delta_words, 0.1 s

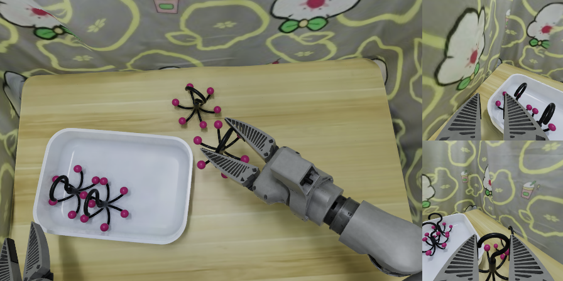R 16 572 138, -73 39 57, 61 -1 79, 67. L -374 624 -52, -42 51 75, 84 -9 53, 50. Camera 777, 0 97 23, 100 0 0

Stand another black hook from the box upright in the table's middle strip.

R right 20 down 37 away 14 cw 6 close 40 L right 0 open 1
